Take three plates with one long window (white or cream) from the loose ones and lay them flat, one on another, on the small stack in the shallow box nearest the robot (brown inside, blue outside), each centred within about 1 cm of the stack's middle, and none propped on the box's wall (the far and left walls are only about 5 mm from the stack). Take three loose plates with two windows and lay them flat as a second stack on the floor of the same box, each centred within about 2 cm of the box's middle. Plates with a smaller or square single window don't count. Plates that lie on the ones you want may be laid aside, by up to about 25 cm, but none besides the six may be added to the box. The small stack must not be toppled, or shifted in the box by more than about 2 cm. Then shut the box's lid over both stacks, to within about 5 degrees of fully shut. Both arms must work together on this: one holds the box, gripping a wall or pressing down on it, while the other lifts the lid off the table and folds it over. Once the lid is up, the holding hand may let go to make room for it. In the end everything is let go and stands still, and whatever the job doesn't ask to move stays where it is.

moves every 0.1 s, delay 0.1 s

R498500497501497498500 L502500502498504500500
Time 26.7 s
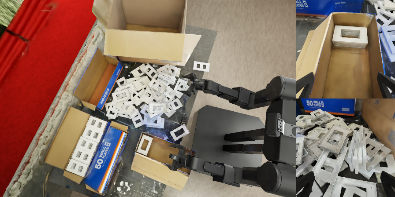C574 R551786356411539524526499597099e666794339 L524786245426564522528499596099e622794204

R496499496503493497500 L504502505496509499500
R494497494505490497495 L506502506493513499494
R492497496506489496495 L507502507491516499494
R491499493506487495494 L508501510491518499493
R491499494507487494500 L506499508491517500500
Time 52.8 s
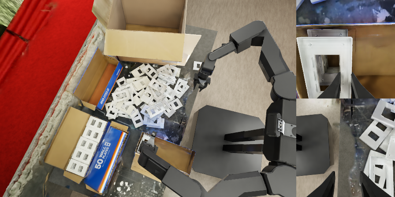C574 R576785344481582446406501534036e641713408 L499797256506599513593500462015e543712210

L497506500
L498507500
L499508500
L499507500
L499507500
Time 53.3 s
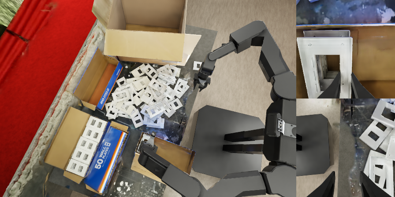C574 R576785344481582446406501534036e641713408 L498800256505599514593500463015e543714212

L499506499
L499504499
hold
L499500498
hold
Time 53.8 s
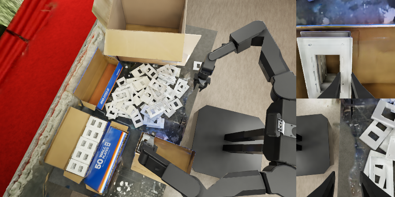C574 R576785344481582446406501534036e641713408 L498802256505599514593500463015e543715213

hold
L500500499500500500520
L500500499500500500520
L499500498499500500517
hold
hold
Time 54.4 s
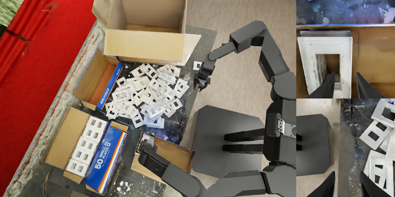C574 R576785345481582446406501534036e641713408 L498802256505599514593500463034e543715213

hold
hold
L500486501
L500473501
L499464507
L496460507503500502500
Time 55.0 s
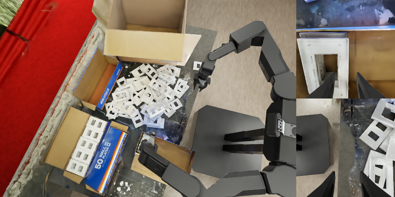C574 R576785345481582446406501534036e641713408 L499797257506599511593498463034e543714212

L498470512503494501500
L502481517503490500500
L505492523502488501500
L509495531503486500500
L510498521501493500500
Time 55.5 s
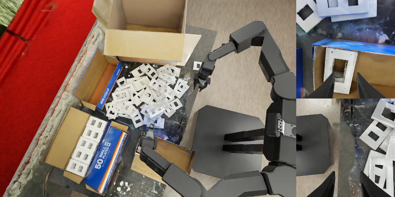C574 R576785345481582446406501534036e641713408 L498788268501599516599502483034e543710211

L512501523501493499500
L511503530502488499500
L515504531503493499500
L518502537504494498500
L514499539504489499500
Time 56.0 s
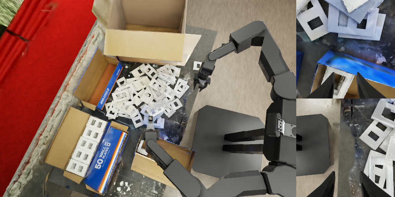C574 R576785345481582446406501534036e641713408 L500789277497599517600502501034e543712213

L513498535503492499500e501514509
L517499537504493498505e501516511
L514501540505488499505
L513499533503492499500
L516497537504493499500
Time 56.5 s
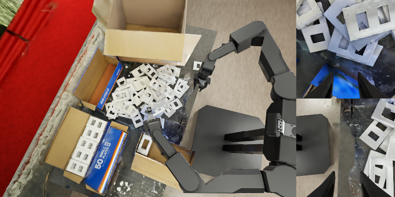C574 R576785345481582446406501534036e641713408 L502790292493598518597503523037e543718219

L512498538504488499500
L514500531504492498500
L515501532504492498500
L510501528504487499500
L510500523503492498500
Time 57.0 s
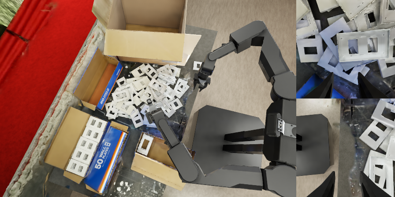C574 R576785345481582446406501534036e641713408 L505790306487597519588503547038e544721229

L512503522502498498500
L506505517e504510512
L504506515502498499500e504511512
L504506512502498498500
L502505506
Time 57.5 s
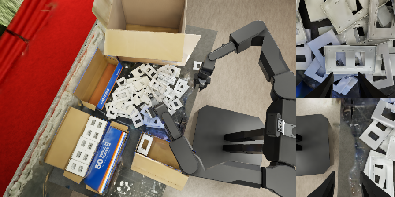C574 R576785345481582446406501534036e641713408 L509793315488597520588501548038e545725236

L500505504
L501507503
L502509503
L501509504
L501507503
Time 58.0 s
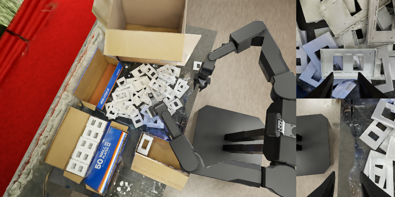C574 R576785345481582446406501534036e641713408 L509795317488597521587500549038e546726238

L501505501
L501503500
L500502500
hold
hold
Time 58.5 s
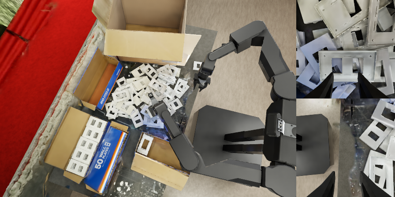C574 R576785345481582446406501534036e641713408 L509796317488597521587500549038e546727239

hold
hold
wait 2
L501508499
L502515499
L504519498499500500500
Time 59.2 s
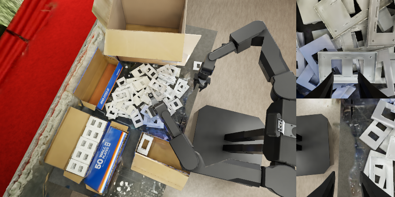C574 R576785345481582446406501534036e641713408 L509797317488597522587500549038e547727239

L503515497
L501510498
L499507498
L500508499
L501510499
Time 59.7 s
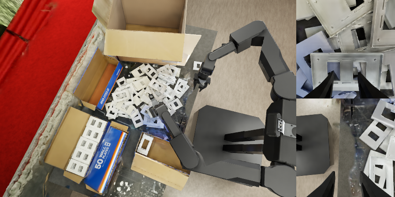C574 R576785345481582446406501534036e641713408 L509803317488597521587500549038e548730240

L501510499
L501509498
L500506498
L500503498
hold
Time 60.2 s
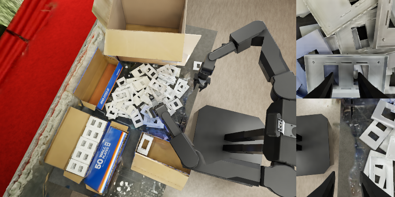C574 R576785345481582446406501534036e641713408 L510806316488597521587500549038e548732241

hold
hold
L500501500500501500474
L500500500500500500474
L500500499500500500485
L500500500500500500491
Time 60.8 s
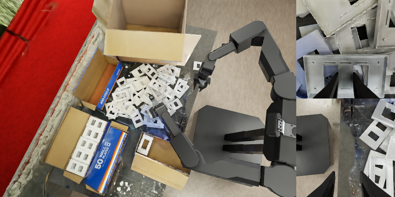C574 R576785345481582446406501534036e641713408 L510807316488597521587500549022e548731240

L500500499500500500491
L501500500500500500491
L500485500
L500470500
L500456499
L494447493503501502490
L494457483503505502490
